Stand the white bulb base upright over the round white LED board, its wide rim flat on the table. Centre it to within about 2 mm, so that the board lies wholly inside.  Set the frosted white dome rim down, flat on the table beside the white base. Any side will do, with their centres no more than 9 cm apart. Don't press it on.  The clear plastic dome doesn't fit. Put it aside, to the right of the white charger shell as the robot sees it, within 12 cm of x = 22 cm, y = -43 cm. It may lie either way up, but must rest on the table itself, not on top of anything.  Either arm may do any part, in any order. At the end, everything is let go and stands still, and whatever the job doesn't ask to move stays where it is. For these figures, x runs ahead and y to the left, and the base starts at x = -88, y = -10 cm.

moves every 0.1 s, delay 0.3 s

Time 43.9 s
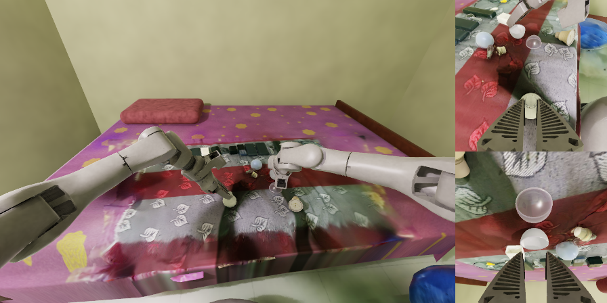C533 R562639436513567573401501517042e602565307 L504643392553582522538500408024e410558308 E500533

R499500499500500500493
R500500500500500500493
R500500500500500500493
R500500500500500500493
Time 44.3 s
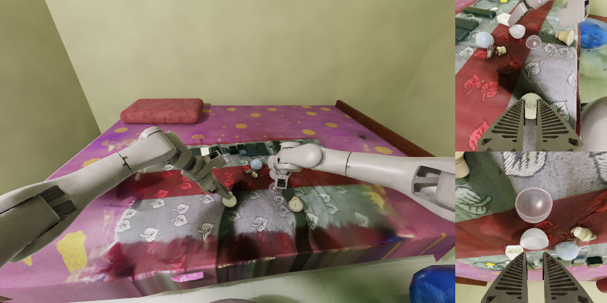C533 R562639436513567573401501517029e602565307 L504643392553582522538500408024e410558308 E500533

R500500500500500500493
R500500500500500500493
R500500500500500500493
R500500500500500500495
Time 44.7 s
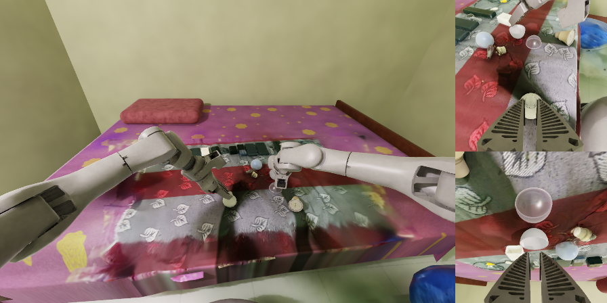C533 R562639436513567573401501517018e602565307 L504643392553582522538500408024e410558308 E500533

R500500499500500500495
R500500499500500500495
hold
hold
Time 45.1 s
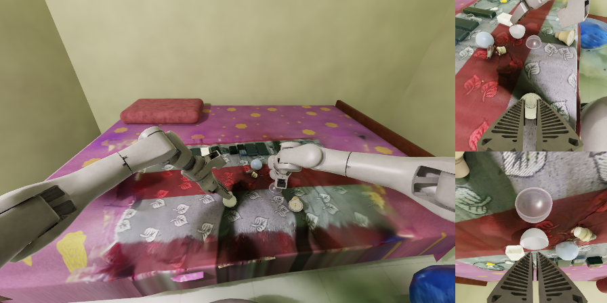C533 R562639436513567573401501517003e602565307 L504643392553582522538500408024e410558308 E500533

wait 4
R500500500500500500540
R500500500500500500540
R500500500500500500540
R500499500500500500540
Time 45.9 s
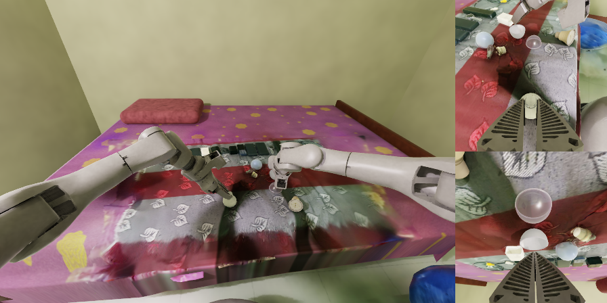C533 R562639435513567573401501517007e602565307 L504643392553582522538500408024e410558308 E500533

R500499500500500500537
R500500500500500500519
R500500500500500500506
hold
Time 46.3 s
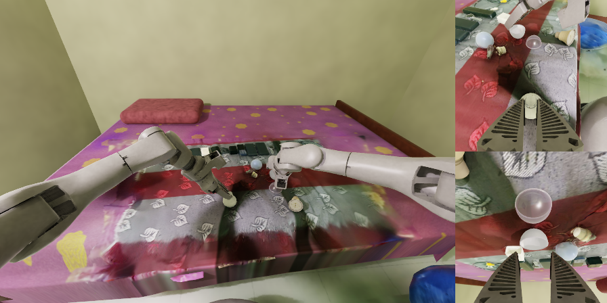C533 R562639435513567573401501517077e602565307 L504643392553582522538500408024e410558308 E500533

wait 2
R500502500
R500504499
R500506499
R499507499
R499507499
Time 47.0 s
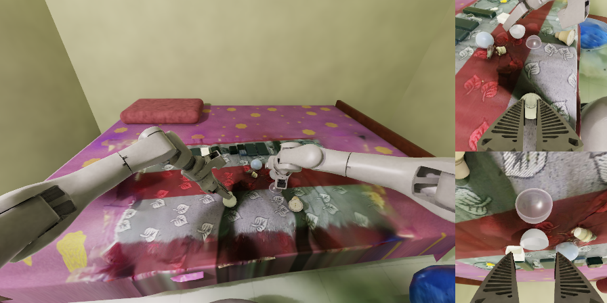C533 R562640435513567573401501517082e602565306 L504643392553582522538500408024e410558308 E500533

R498506499
R499506499
R499504499
R499504499
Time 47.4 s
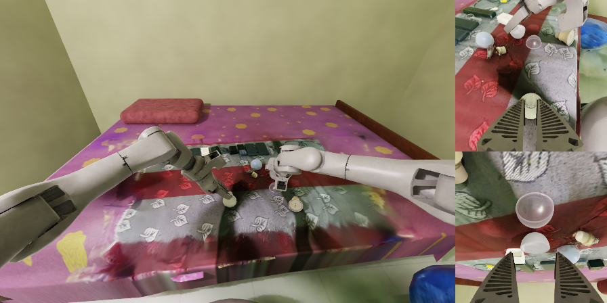C533 R562642435513567573401501517082e601566306 L504643392553582522538500408024e410558308 E500533

R499504499
R499504499500501500500
R498504500
R499504499
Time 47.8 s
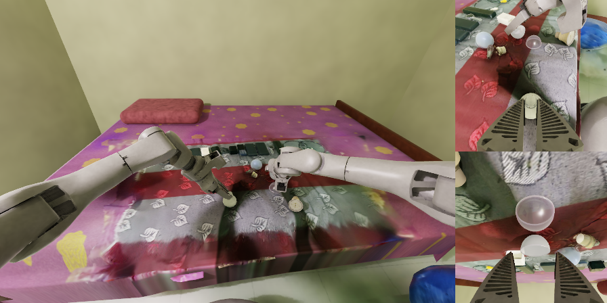C533 R562643435513567573401501517082e601567306 L504643392553582522538500408024e410558308 E500533

R500504499
R501503499
R500503499
R500503499
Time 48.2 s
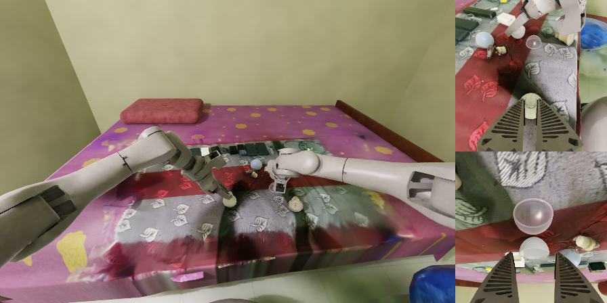C533 R562645435514567573402501518082e601568306 L504643392553582522538500408024e410558308 E500533

R500503500
R499503500
R498503500
R499504500
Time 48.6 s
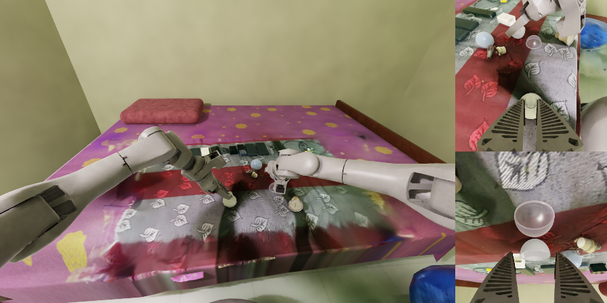C533 R562645435514567573402501518082e600568306 L504643392553582522538500408024e410558308 E500533

R499503500
R499503500
R499502500
R499502500500500500495
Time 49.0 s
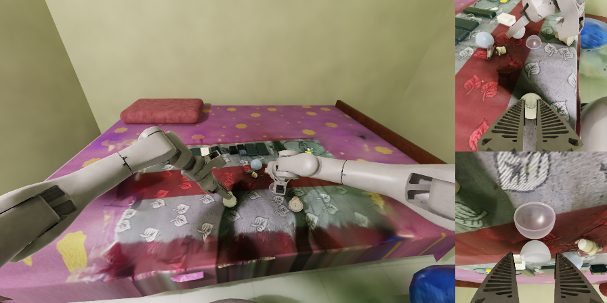C533 R562646435514567573402501518082e600568306 L504643392553582522538500408024e410558308 E500533

R499501500500500500495
R499501500500500501493
R499501500500500501493
R499501500500500500493
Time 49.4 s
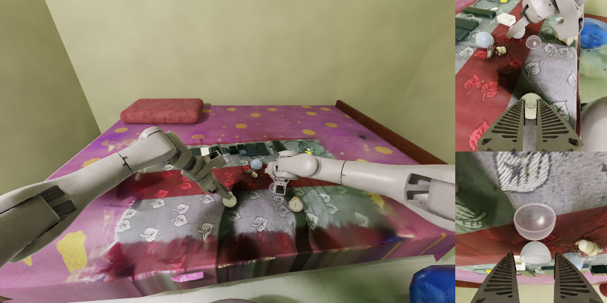C533 R562647435514567573402501518079e600568306 L504643392553582522538500408024e410558308 E500533

R500500500500500500493
R500500500500500500493
hold
hold
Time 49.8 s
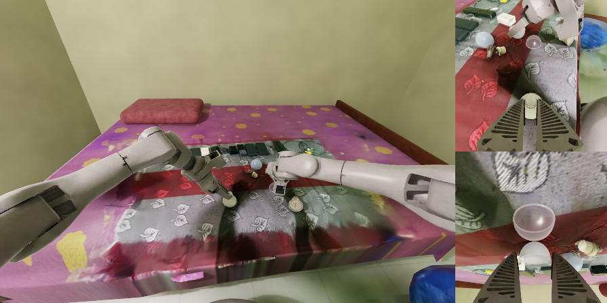C533 R562647435514567573402501518065e600569306 L504643392553582522538500408024e410558308 E500533

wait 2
R500500500500500500495
R500500500500500500495
R500500500500500500493
R500500500500500500507
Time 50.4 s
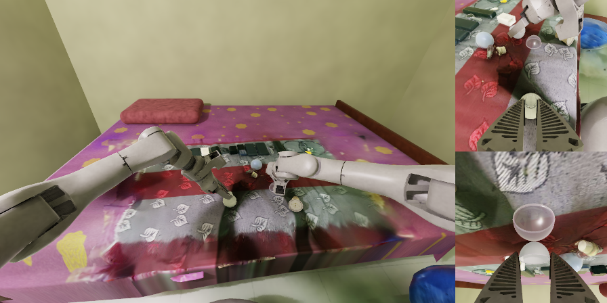C533 R562647435514567573402501518061e600569306 L504643392553582522538500408024e410558308 E500533

hold
hold
hold
hold
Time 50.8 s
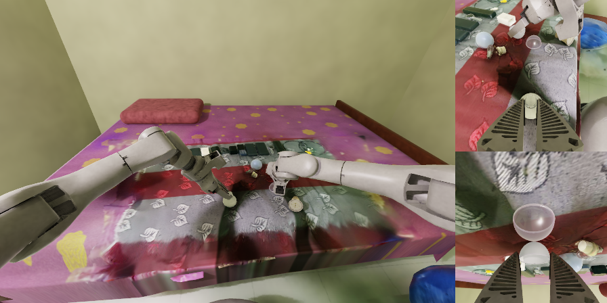C533 R562647435514567573402501518060e600568306 L504643392553582522538500408024e410558308 E500533

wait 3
R500499500
R500497500
R500493499
R499488499
R499480498
R499472498
R500470498
R500470498
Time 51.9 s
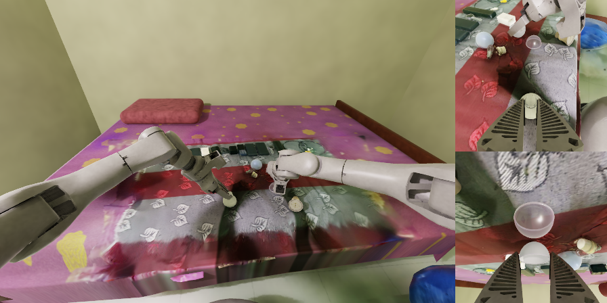C533 R562644434514567573402501518060e601567306 L504643392553582522538500408024e410558308 E500533

R500477498
R500483499
R500491499
R500495501
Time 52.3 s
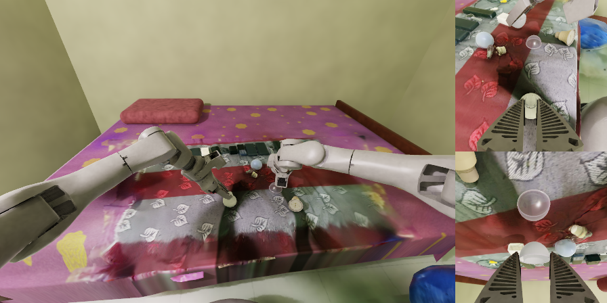C533 R562634433514567573402501518060e604564306 L504643392553582522538500408024e410558308 E500533

R499497500
R499497500
R499497500
R499497500
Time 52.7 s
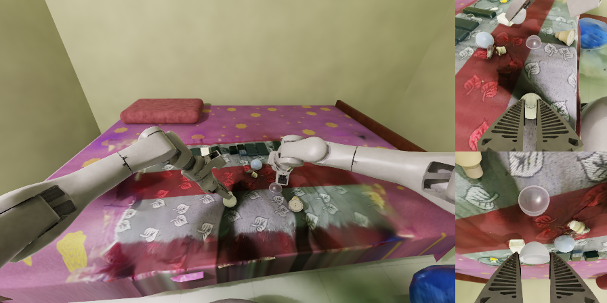C533 R562632433514567573402501518060e604562306 L504643392553582522538500408024e410558308 E500533

R499497500
R499498500
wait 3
L500501500
L501502499
L501502499
L501502499
hold
L500502500
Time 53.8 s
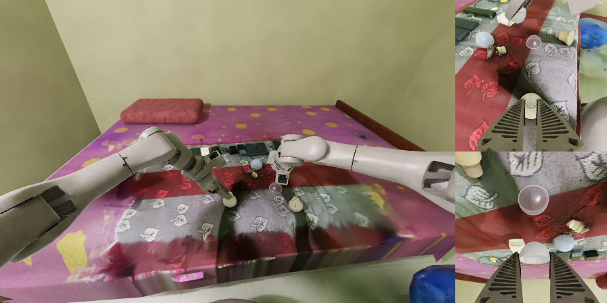C533 R562632433514567573402501518060e604562306 L504643392553582522538500408024e411558308 E500533

L500502500
L500502500
L499502500
L499502500
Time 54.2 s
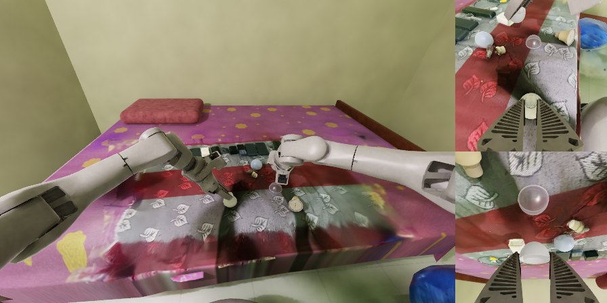C533 R562632433514567573402501518060e604562306 L505643392553582522538500408024e411559308 E500533

L499502499
L499502499
L498502499
L498502499
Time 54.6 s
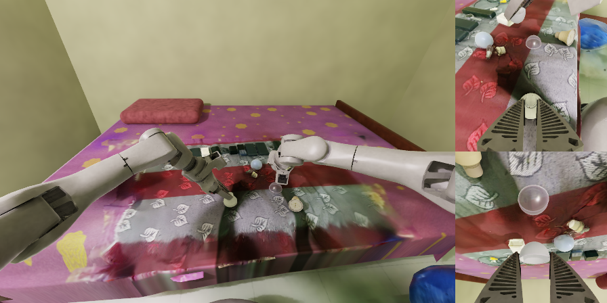C533 R562632433514567573402501518060e604562306 L505643392553582522538500408024e411559308 E500533

L498502499
L498502499
L498502499
L498502499
L498500499
L498498499
L498498499
L498498499
L499499500
L499500500
hold
L499501500
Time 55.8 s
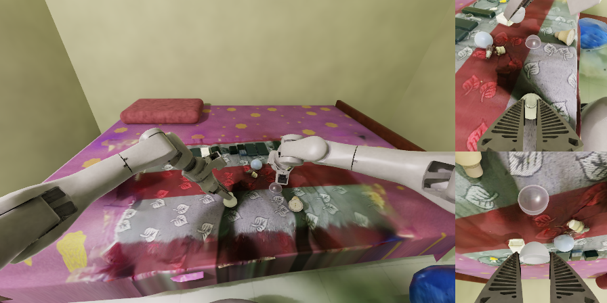C533 R562632433514567573402501518060e604562306 L505644392553582522538500408024e411559308 E500533

hold
hold
L499501500
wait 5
L500501500500500500525
L500501500500500500525
L500500499500500500516
hold
hold
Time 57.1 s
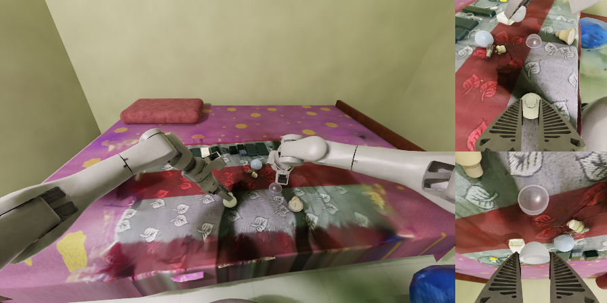C533 R562632433514567573402501518060e604562306 L504644392553582522538500408045e411559308 E500533

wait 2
R499499499499501503500 L499497500
R498499498498501505500 L499495500
R494498496497502510500 L497491499500500500505
R491497494496503514500 L497487499500500500505
